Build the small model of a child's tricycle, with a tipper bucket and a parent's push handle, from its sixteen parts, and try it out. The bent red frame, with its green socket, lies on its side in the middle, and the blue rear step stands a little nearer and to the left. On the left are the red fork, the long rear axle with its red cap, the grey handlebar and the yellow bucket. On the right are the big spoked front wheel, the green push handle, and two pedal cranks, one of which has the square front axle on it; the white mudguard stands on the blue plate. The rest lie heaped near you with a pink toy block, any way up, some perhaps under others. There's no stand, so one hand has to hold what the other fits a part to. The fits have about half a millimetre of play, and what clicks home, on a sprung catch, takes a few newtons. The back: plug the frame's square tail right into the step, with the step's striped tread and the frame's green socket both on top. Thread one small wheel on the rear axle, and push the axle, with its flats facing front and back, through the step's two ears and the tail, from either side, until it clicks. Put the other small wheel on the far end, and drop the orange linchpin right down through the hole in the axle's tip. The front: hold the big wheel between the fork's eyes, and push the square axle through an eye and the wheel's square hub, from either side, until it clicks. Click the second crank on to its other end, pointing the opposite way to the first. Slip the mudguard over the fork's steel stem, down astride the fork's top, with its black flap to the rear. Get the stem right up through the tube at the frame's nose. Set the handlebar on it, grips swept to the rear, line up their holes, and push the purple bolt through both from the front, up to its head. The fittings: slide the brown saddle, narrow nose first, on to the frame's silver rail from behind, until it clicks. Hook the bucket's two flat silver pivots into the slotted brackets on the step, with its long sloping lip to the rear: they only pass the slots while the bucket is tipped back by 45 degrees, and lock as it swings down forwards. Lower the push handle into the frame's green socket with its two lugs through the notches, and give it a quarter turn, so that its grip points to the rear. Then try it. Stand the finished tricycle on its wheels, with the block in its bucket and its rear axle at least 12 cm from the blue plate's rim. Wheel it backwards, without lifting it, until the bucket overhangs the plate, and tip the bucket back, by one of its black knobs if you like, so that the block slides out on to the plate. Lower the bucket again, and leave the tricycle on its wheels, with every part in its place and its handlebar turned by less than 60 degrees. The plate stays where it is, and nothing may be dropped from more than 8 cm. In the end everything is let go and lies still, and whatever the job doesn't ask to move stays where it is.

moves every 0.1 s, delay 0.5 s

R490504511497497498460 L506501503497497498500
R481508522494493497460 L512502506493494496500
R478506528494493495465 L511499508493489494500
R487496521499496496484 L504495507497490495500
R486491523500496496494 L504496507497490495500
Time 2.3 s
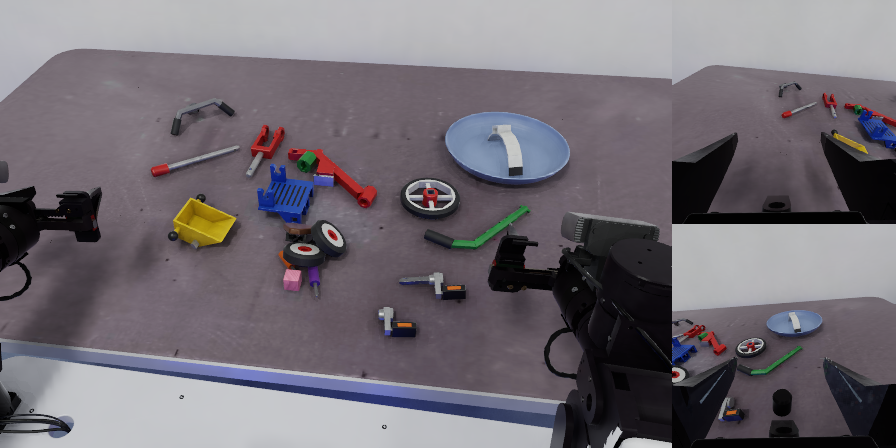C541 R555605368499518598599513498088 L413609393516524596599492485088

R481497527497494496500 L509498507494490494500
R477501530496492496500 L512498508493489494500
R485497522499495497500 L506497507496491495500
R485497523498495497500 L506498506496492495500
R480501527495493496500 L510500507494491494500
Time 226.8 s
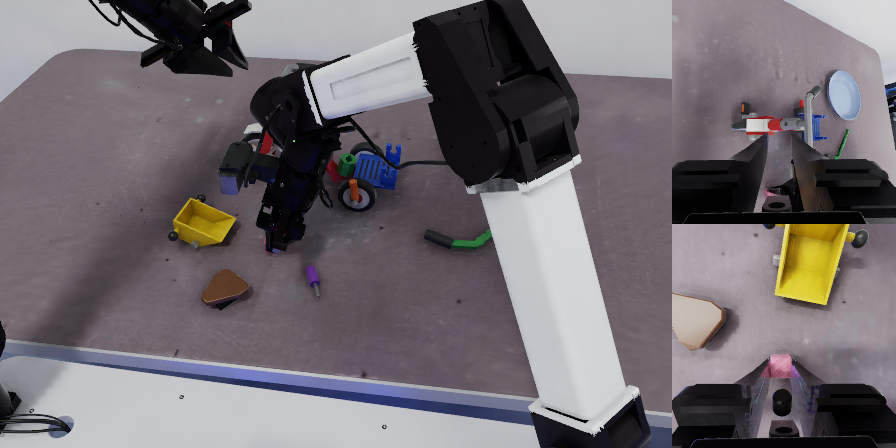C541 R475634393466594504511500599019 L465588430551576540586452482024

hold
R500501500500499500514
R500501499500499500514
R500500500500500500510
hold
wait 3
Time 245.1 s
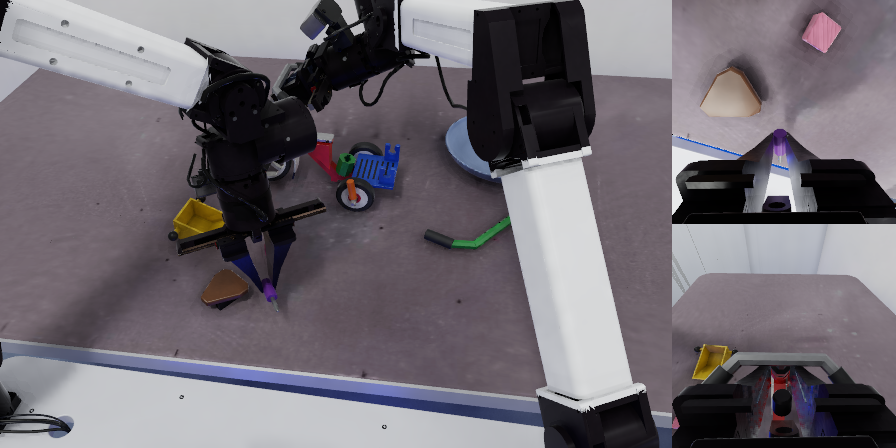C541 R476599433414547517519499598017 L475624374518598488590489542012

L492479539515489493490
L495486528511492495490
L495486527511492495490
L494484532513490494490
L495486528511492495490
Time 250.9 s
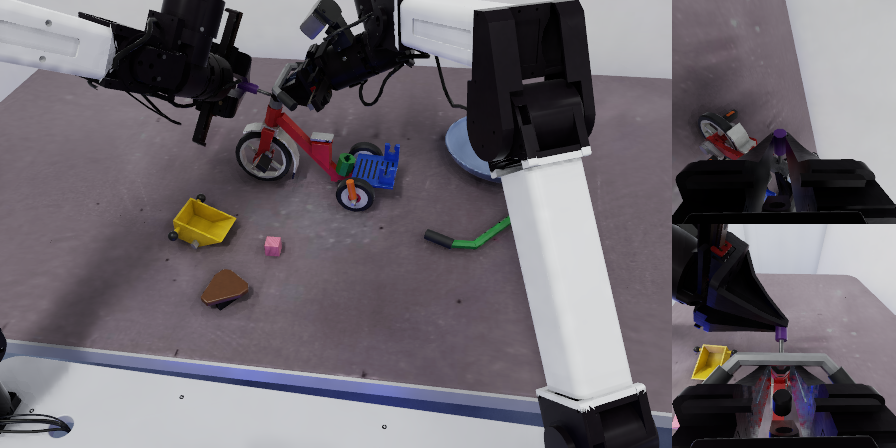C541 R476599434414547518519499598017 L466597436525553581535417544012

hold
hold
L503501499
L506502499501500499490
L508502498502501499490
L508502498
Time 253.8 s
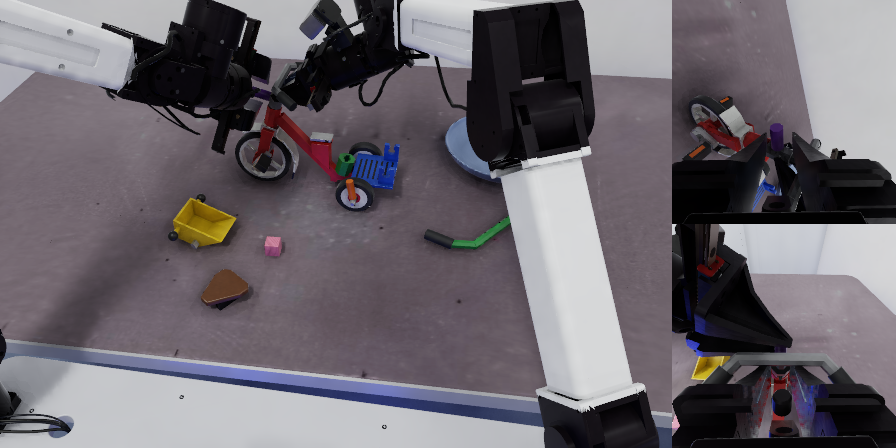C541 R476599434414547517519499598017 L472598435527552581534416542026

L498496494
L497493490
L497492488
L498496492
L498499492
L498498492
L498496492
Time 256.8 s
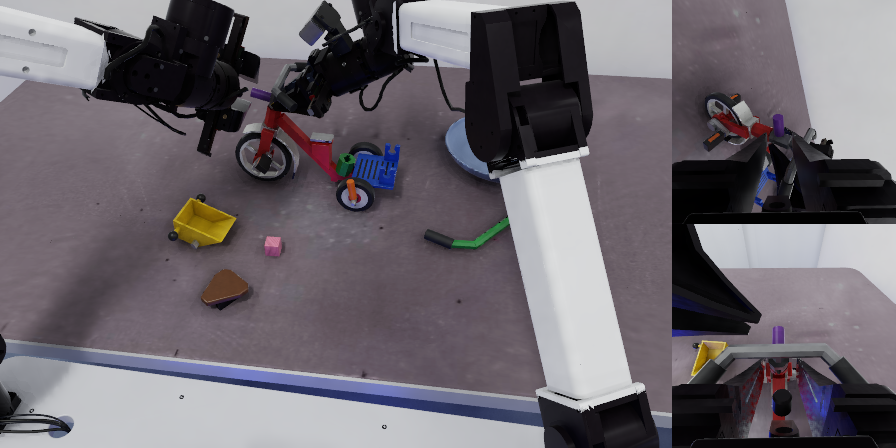C541 R476600433415549518520500598031 L469594428526552581534416543026

R510495498 L497496499502507498500
R520490496 L494493497505514496500
R530490490500498499500 L494490497507519496500
R535494486501496498500 L497489496508521496500
R533502481500494496500 L498490496507520496500
R527506481500493495500 L499491496506517497500
R521506482501493496500 L500492496505514497500
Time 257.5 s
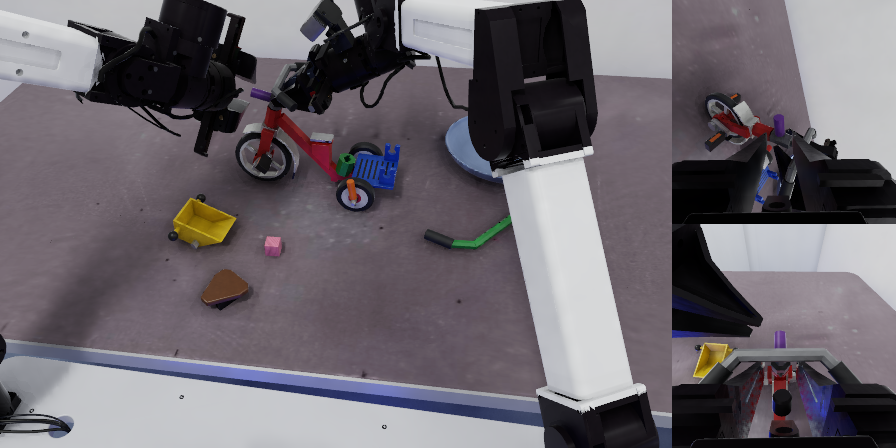C541 R478598432414548517520500598031 L467593428533549581534414539026

R515505487501495497500 L501494496504510498500
R507501493 L498493496505513497500
R502500496 L496491495506517496500
R501499497 L498492496505513497500
R500499498 L500491495505513498500
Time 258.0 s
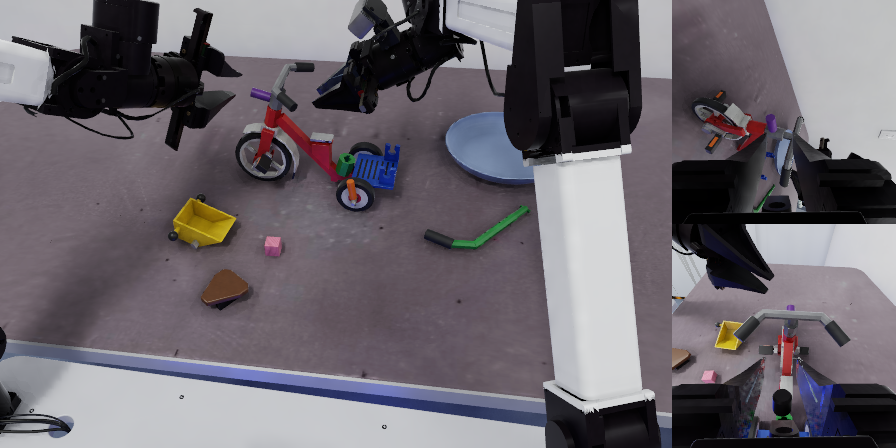C541 R493598425416553511511497599031 L464590426556539573536409521026

L498492495505513497500
L497492495506514497500
L498492495506514497500
L498493495505514497500
L497493495505513497500
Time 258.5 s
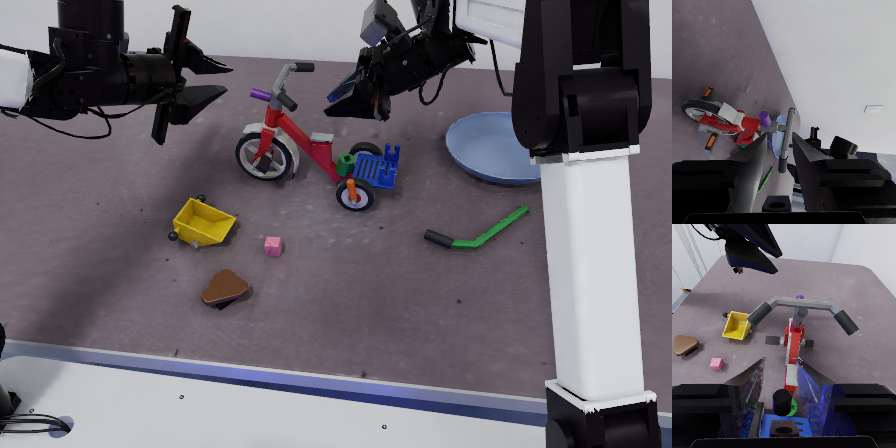C541 R494598424416553510510497599031 L462588425569533565535407511026

L499493496505511498500
L501494497504507499500
L502495498503504499500
L501496499
L501497500
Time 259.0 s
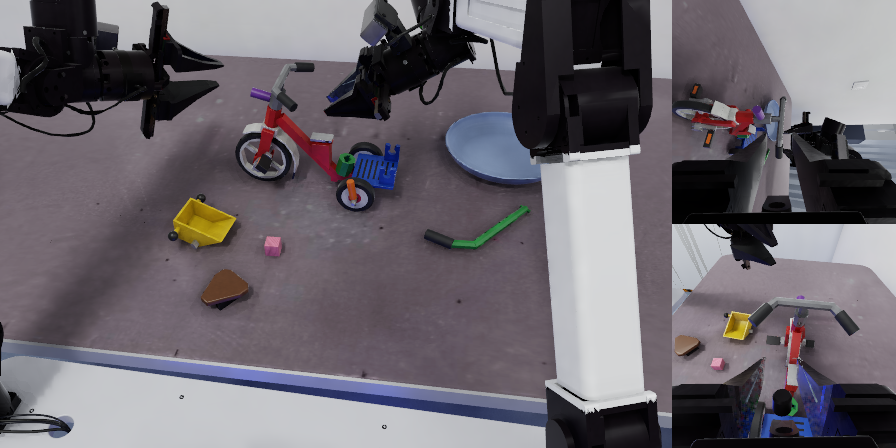C541 R494598424416553510510497599031 L459585424581526553530405500026

L501498500
hold
L500498500
hold
hold
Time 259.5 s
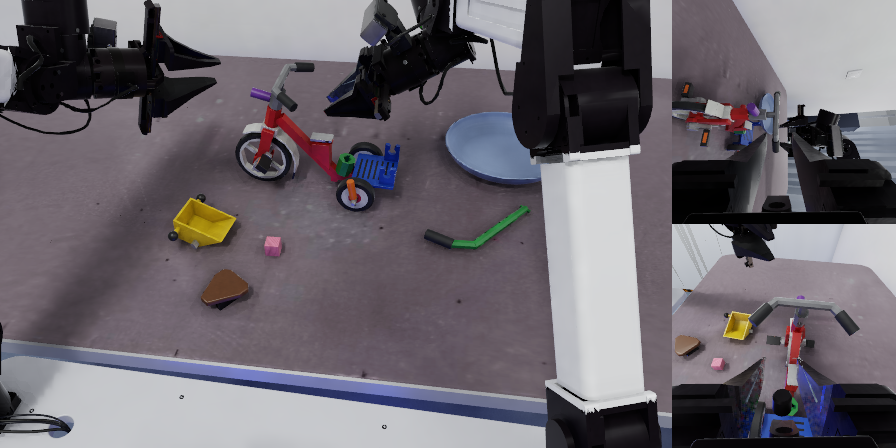C541 R494598424416553510510497599031 L459584423584523549529404496026

hold
R508507489500495498540
R515513477501490495540
R518516474501489494528
R515517472502487493509
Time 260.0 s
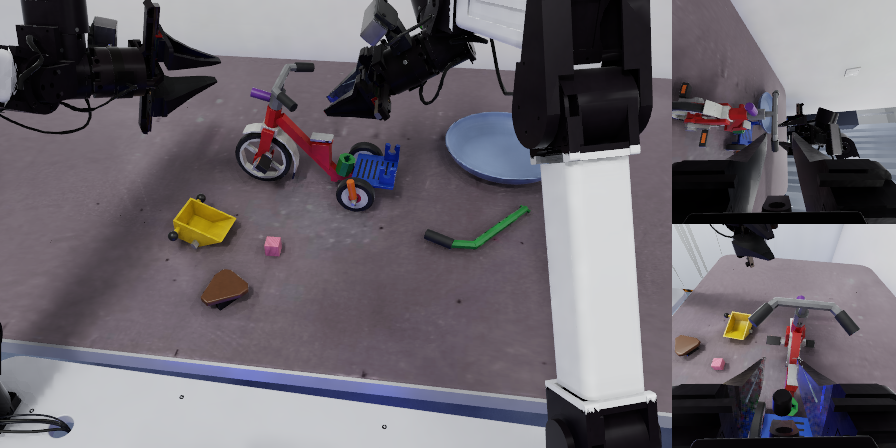C541 R494598424416553510510497599031 L460584423584523548529404495026

R512520469503485492500
R509516476502488493500
R503516475502487493500
R499519470502484493500
R499516476501488494500
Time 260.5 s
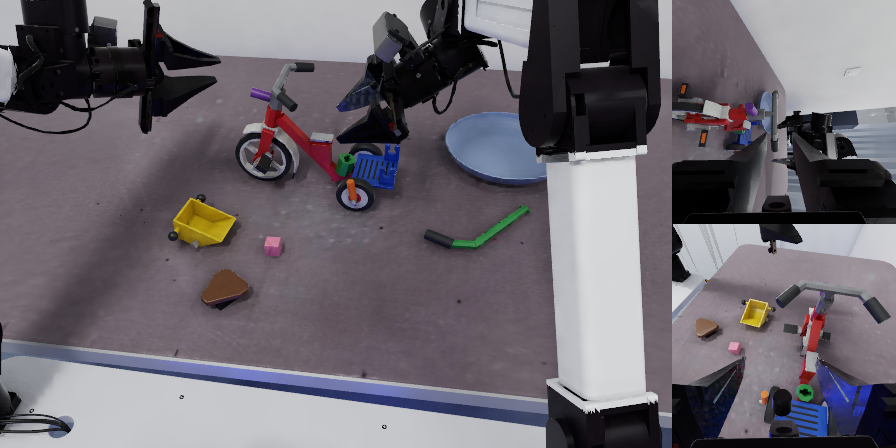C541 R499602415418557499496496600073 L459584423584523548529404495026

R494515478501488495500
R489517475501485495500
R492514479500488495500
R487515478499488495500
R483517478500487495500
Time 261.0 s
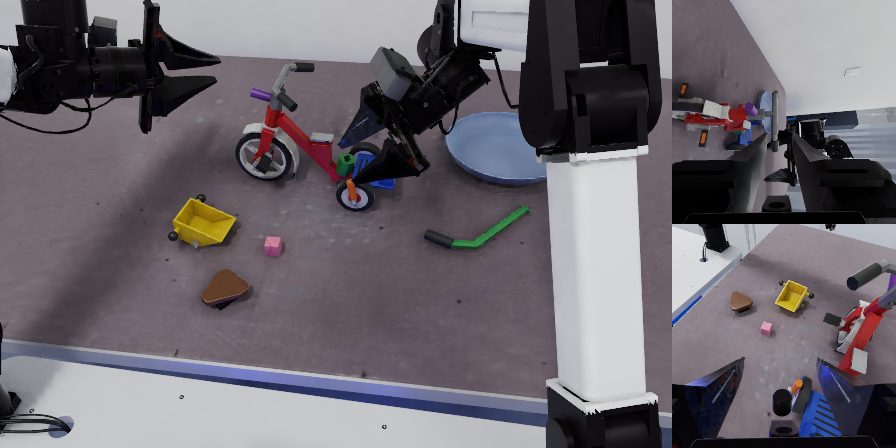C541 R500610402425564483473494596073 L459584423584523548529404495026

R484517479499487495500
R480516480499487496500
R477515481499488497500
R477513483499489497500
R475512486499490497500
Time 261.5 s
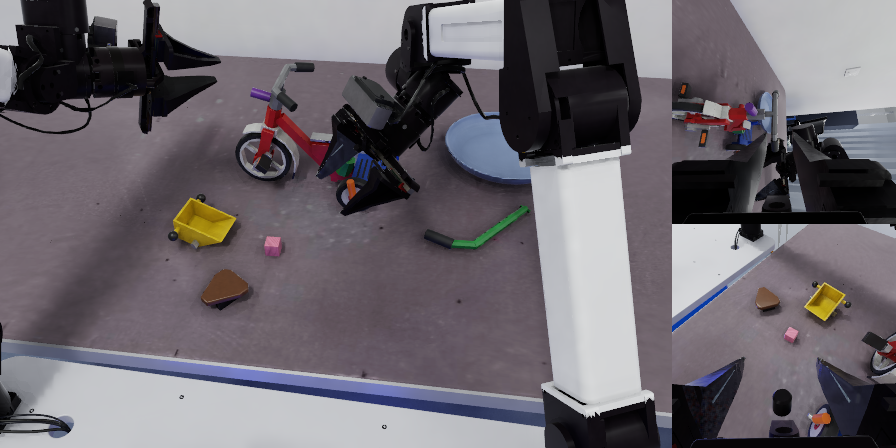C541 R493615393433568471455495589073 L459584423584523548529404495026

R478510490500492497500
R482510491499493497500
R490507495499496498500
R492506495499497498500
R492505497499497498500
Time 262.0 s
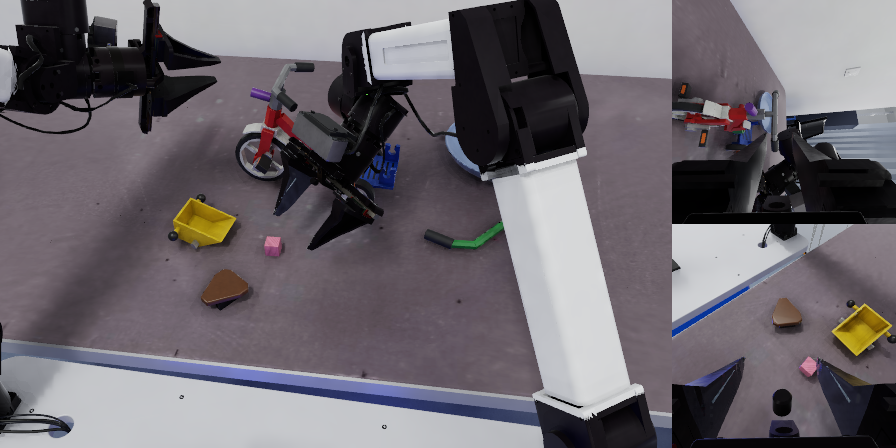C541 R481621384442570457438497578073 L459584423584523548529404495026

R491505496499497498500
R493506495499497497500
R495505496499498498500
R496505497499498498500
R495504497499498498500
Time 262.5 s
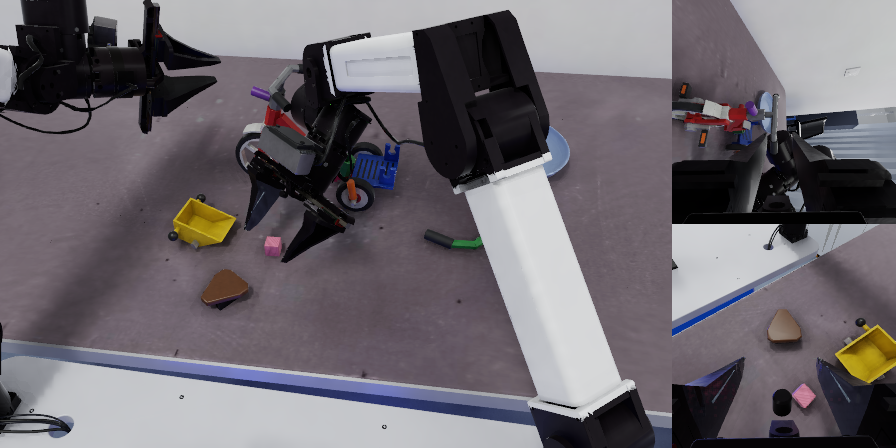C541 R474623383446570454433497574073 L459584423584523548529404495026

R495504496499498498500
R497504497499498498500
R500504498
R502503499
R502503499
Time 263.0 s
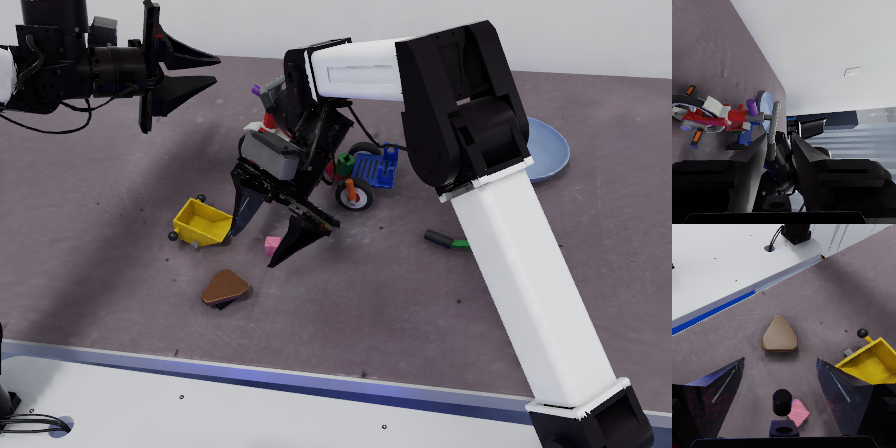C541 R470625381448570451430497571073 L459584423584523548529404495026

R502503499
R502503499
R502502499
hold
hold
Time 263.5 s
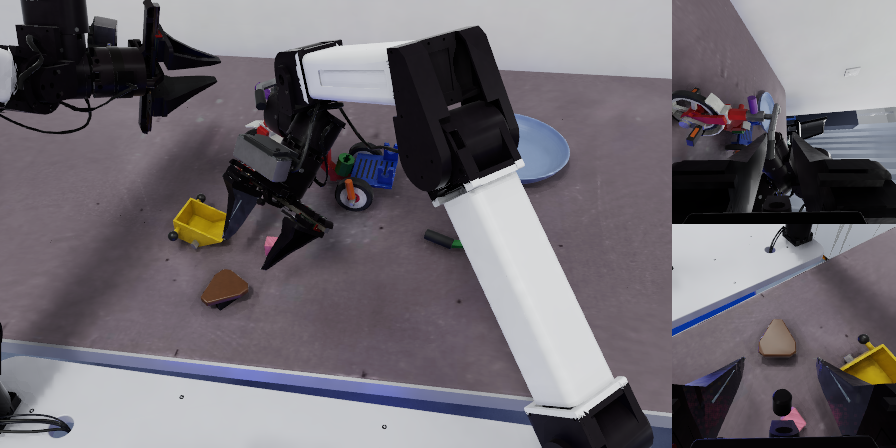C541 R468625381449570450429498570073 L459584423584523548529404495026

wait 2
R495506495499499497500
R491511491498498496500
R490513489498498495500
R493509493498500496500
R495506496
R496506498
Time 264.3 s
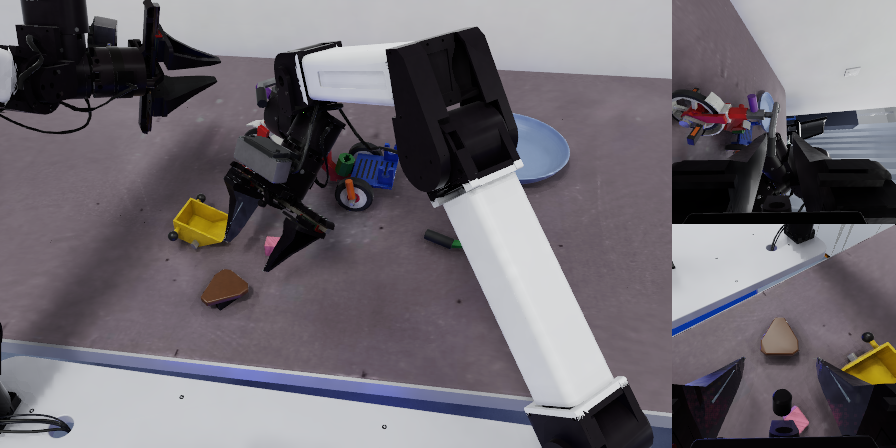C541 R468626380451571450428500570073 L459584423584523548529404495026

R496507497
R496506497
R495505497
R496505497
R497504498
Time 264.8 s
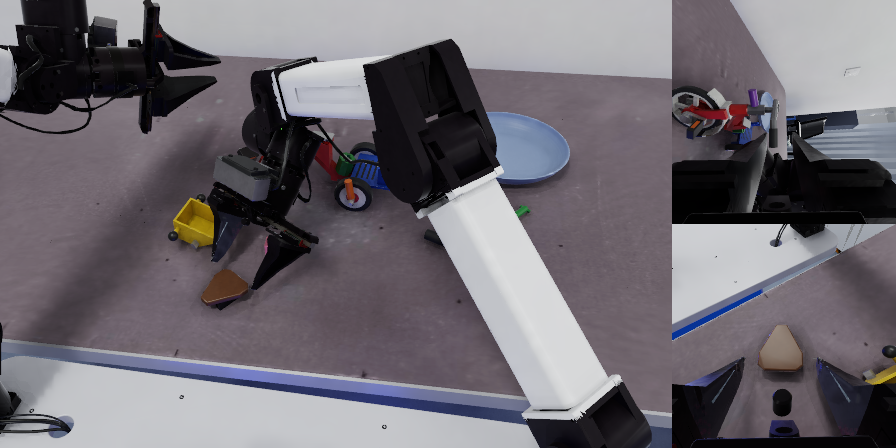C541 R465631376455572447427505568073 L459584423584523548529404495026

R498501499
R498499500
hold
R499498500
hold
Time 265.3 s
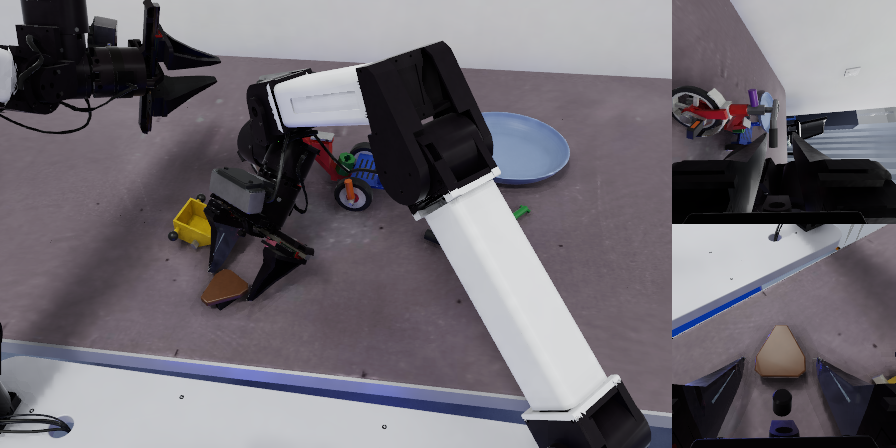C541 R463634374456572447427505568073 L459584423584523548529404495026

R499498501
hold
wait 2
R500499500500500501463
R500499500500500501463
R499499500500499501476
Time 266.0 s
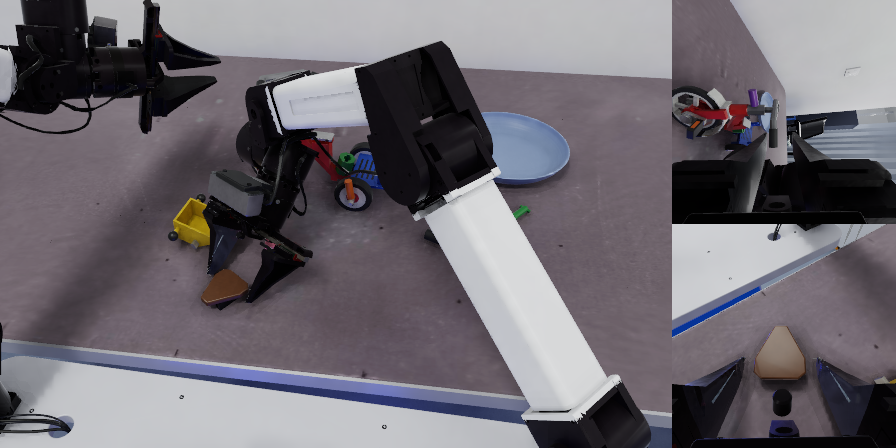C541 R463634374456572447427505568073 L459584423584523548529404495026

R500500499500499500488
R500500499500500500488
R501501499499500500488
hold
hold
hold
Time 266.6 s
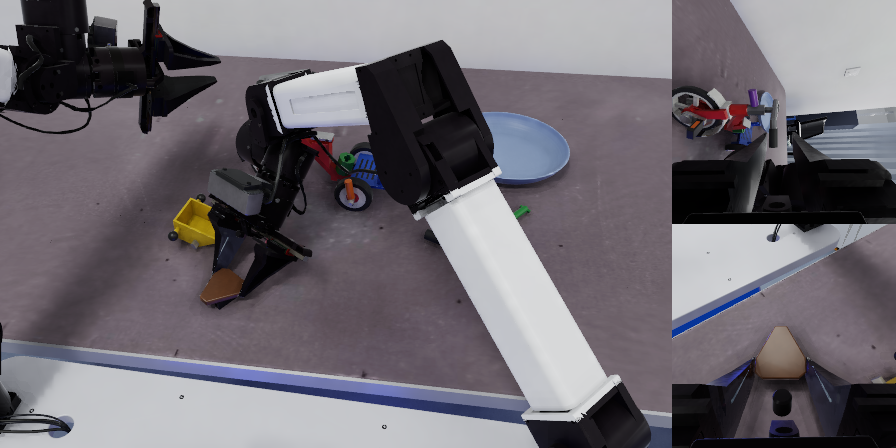C541 R463633375455572447427504568049 L459584423584523548529404495026

hold
R499486499 L500500500500500500508
R499471498 L500500500500500500508
R497466487500502500490
R494468476500504500490
R491476474500504500490
R505496482500507500490
R521512488500511500490
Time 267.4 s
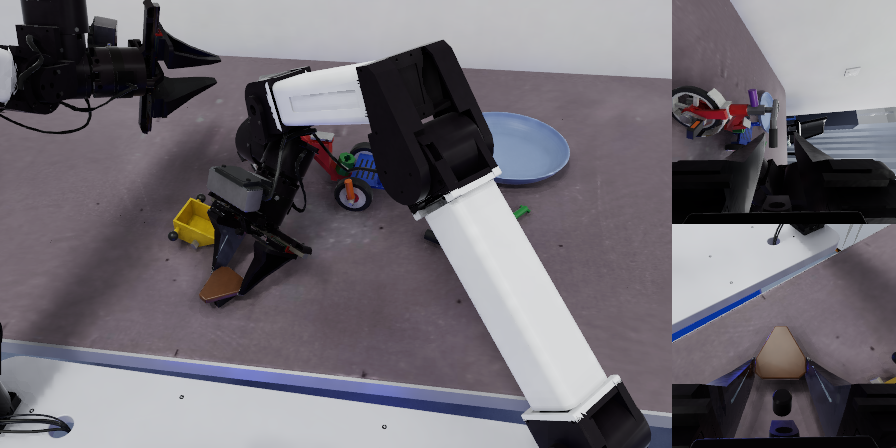C541 R463629375455572447427505568049 L459584423584523548529404495033

R519512498501509500490
R515514510502506501490
R517519514502504501490
R515517510
R507508506 L509505500
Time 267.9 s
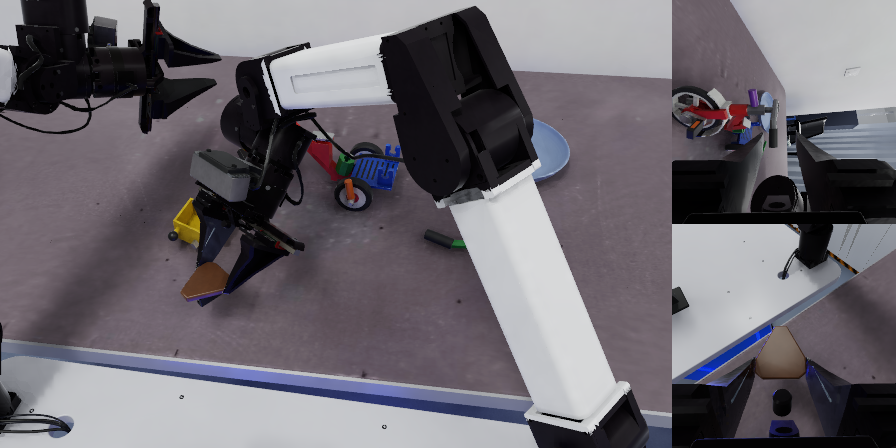C541 R465622363452572449432506573049 L459584423584523548529404495034

R500502502 L516509501
L517511501
L511508501500498500500
L508506502
L508506501
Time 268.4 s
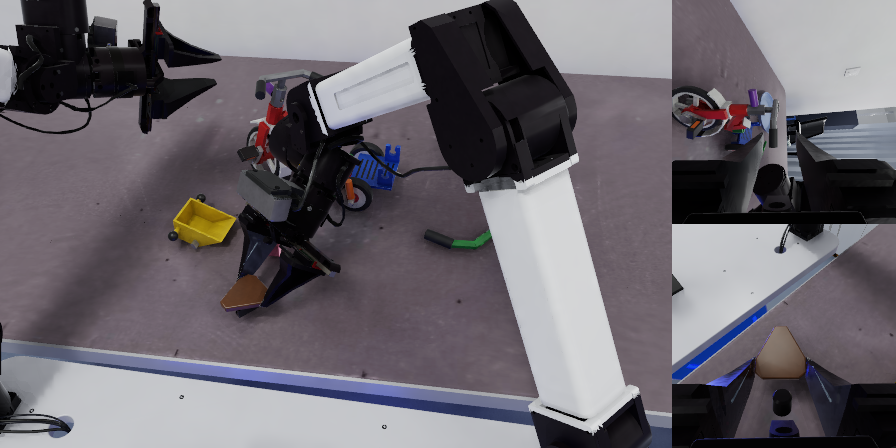C541 R472628367448572454438506579049 L460584423585522548529404494034

L508507501500499499500
L507507501
L506506501
L506505500
L506506500
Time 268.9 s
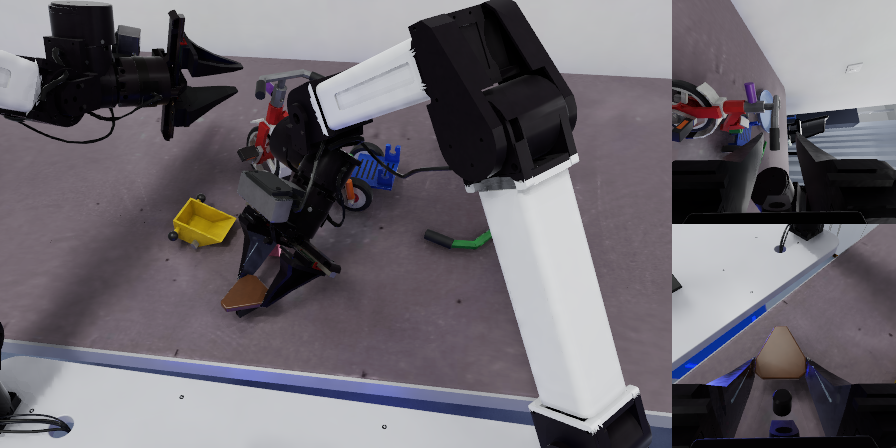C541 R472628367448572454438505578049 L467587423585522548529405493034

L504505500
L501503501
L500502501
L500502501
L500502500
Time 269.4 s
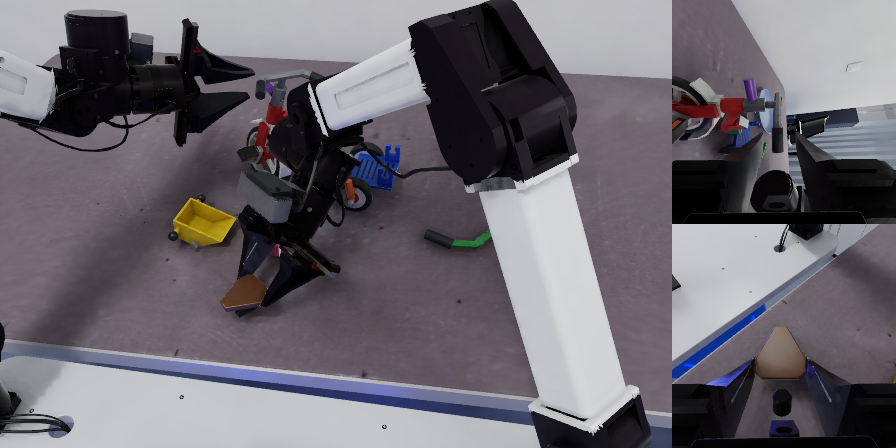C541 R472628367448572454438505578049 L470589423585521548528404492034

hold
hold
hold
hold
hold
hold
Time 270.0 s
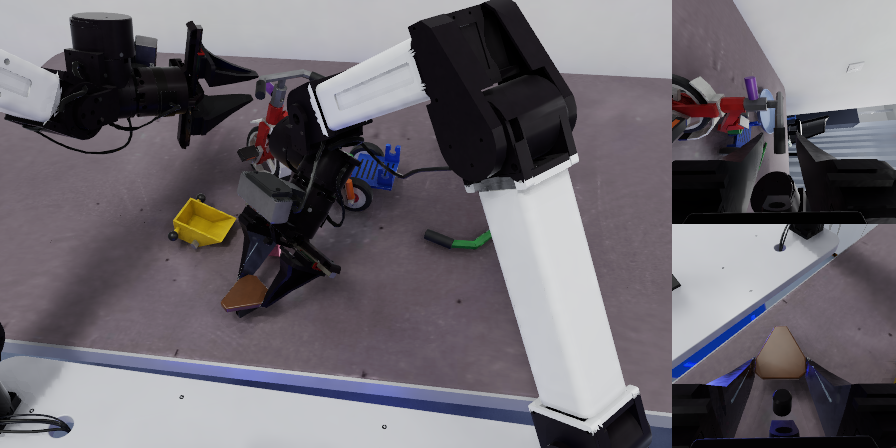C541 R472628367448572454438505578049 L471590423585521549528404493034

hold
L487496505499506501500
L474492510497512501500
L472492509497514501500
L480496505495518502500
L483496506493521502500
L488498505493523502500
L494501502492523501500
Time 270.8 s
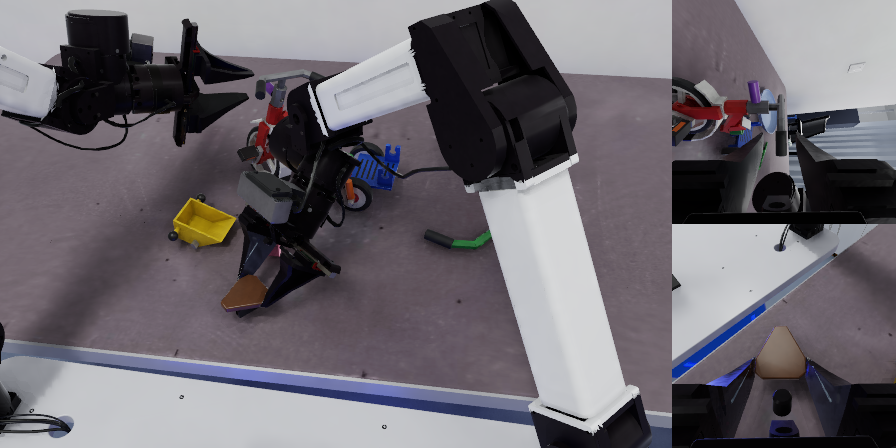C541 R472629367448572454438505578049 L464588427587522543528404493034

L504504498492523501500
L510505497492522501500
L514505494494517500500
L513504491495512499500
L512501494497508498500
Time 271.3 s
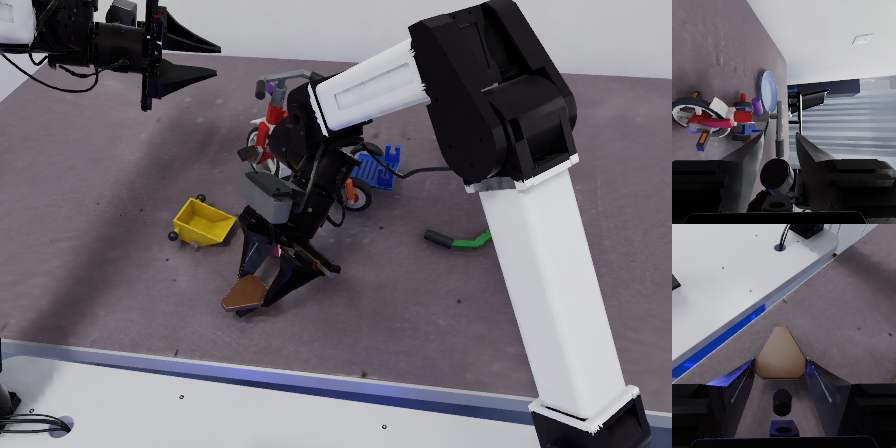C541 R472629367448572454438505578049 L458585433595528515529405493034

L509500497498506498500
L507500498497505498500
L507500498497504498500
L508500497497504498500
L508500498497504499500
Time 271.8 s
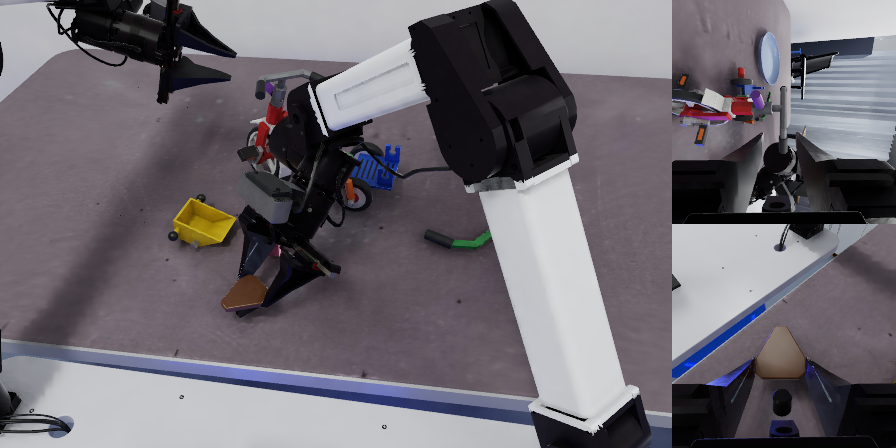C541 R472629367448572454438505578049 L464588433595530489530405493034

L505499498498503499500
L502499498498502498500
hold
hold
L500499498
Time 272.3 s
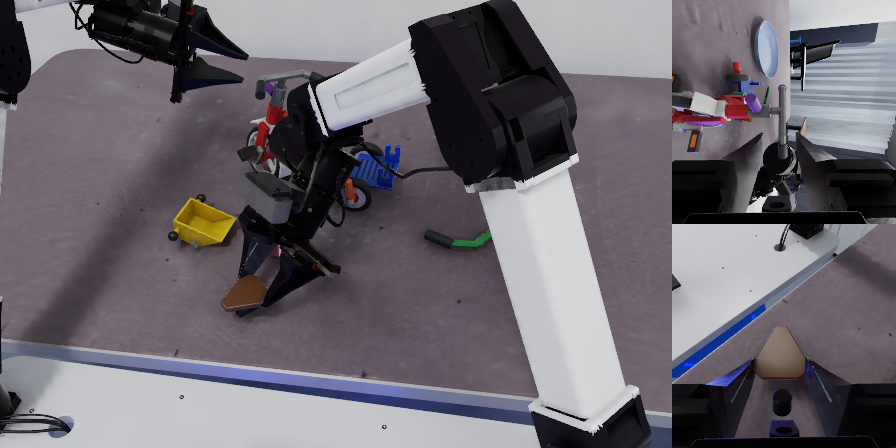C541 R472629367448572454438505578049 L467589433594530483529405492034

L500498499
hold
hold
hold
hold
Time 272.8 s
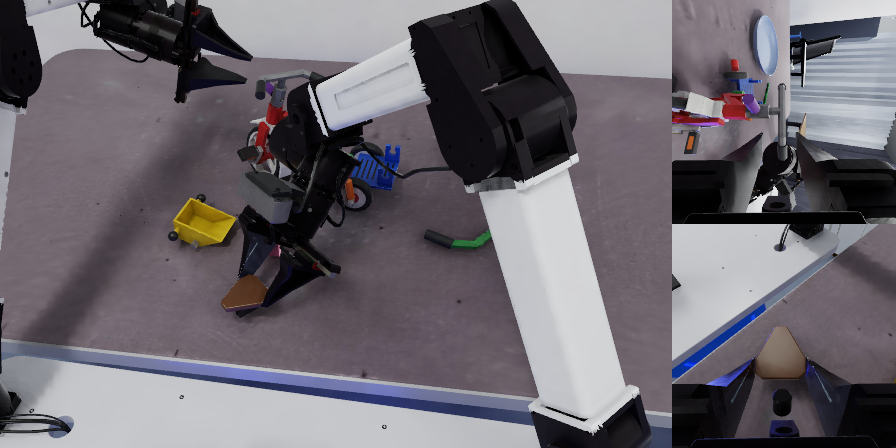C541 R472628367448572454438505578049 L468589433594530482529405492034

hold
L507502499499500500500
L513504498498500500500
L515504497
L512500497499501499500
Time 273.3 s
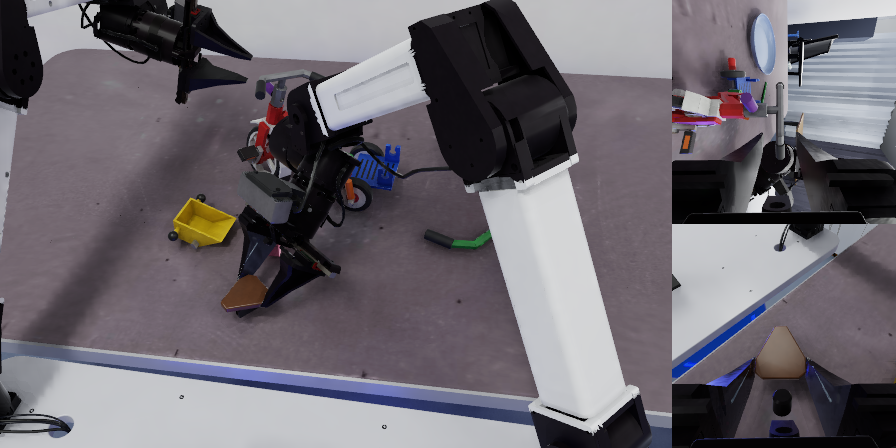C541 R472628367448572454438505578049 L468588433594528481528404493034

L510499498
L507500499
L509501499
L509499498
L508499498
L507500499501500500500
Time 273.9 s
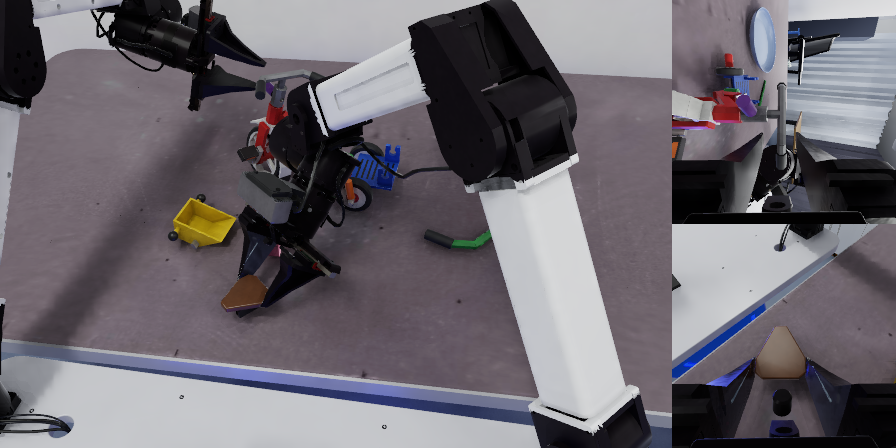C541 R472628367448572454438505578049 L473590431594527480527404496034

L504499499
L502498499
L501498500
L501498500
L501498500
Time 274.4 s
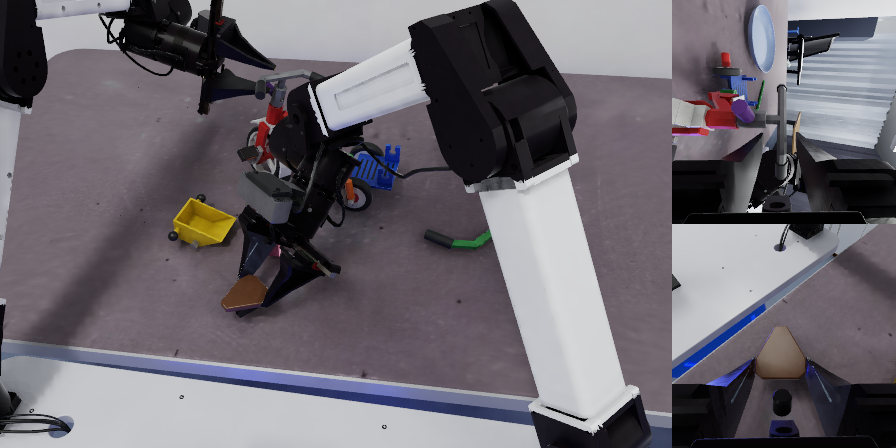C541 R472628367448572454438505578049 L476592431594527479527404497034

hold
hold
hold
L500500500501500501466
L500500500501500501466
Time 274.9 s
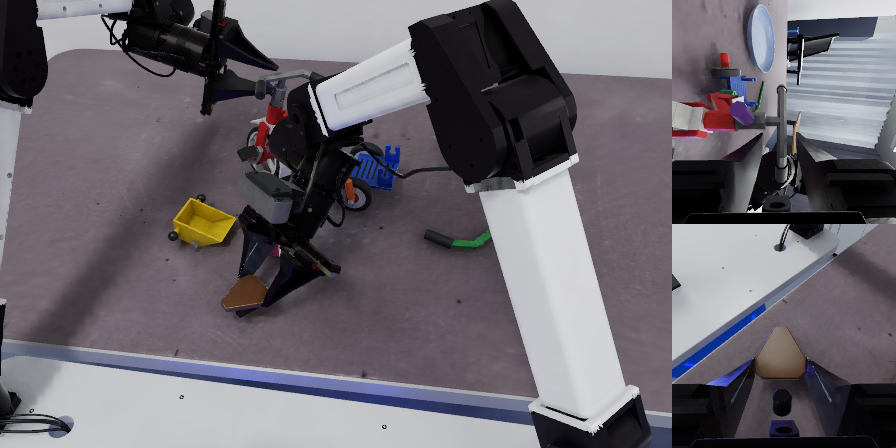C541 R472628367448572454438505578049 L476592431594527479527404497034

L500500500501500501481
L500500500500500500492
L500500500500500500492
L500500500500500500492
hold
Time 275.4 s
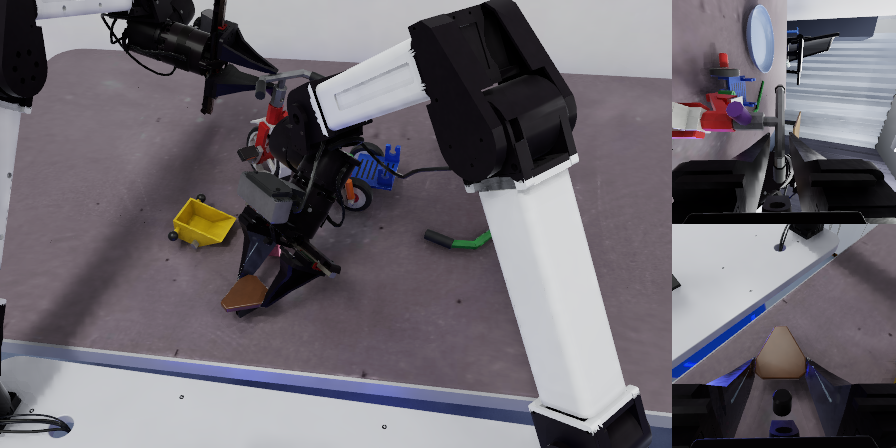C541 R472628367448572454438505578049 L477591431594527479527404496010

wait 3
R512489514500506500490
R524478527501513500490
R527476534501515499490
R523480532501514499490
R518486525499512499490
R517486526499513499490
R518486530500514499490
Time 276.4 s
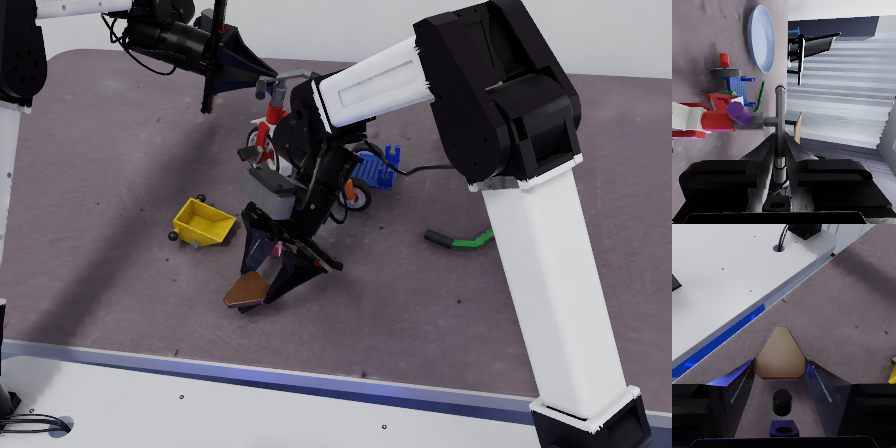C541 R476625371445572458443503582049 L477591431594527479527404496010

R518487529500513499490
R518489529500514500490
R518490530500514500490
R516491529500513500490
R515492531501513500490
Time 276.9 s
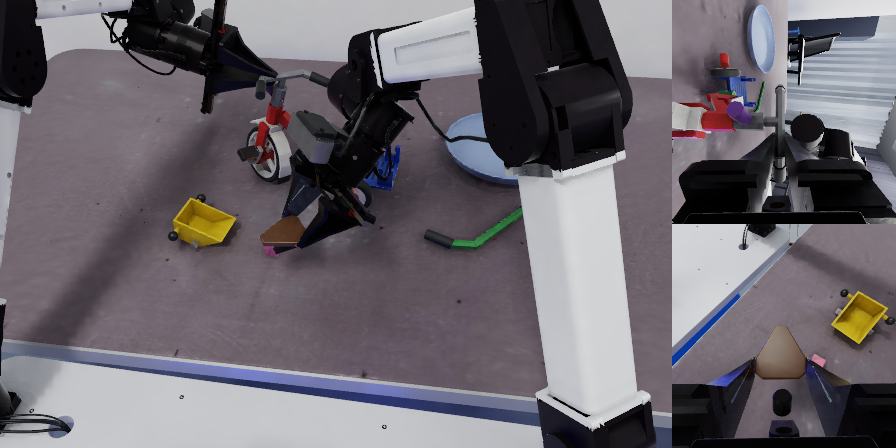C541 R486616387437573474464502593049 L477591431594527479527404496010

R517494533500515500490
R515495530500513501490
R515497531500514501490
R516498533500515501490
R514498530501513501490
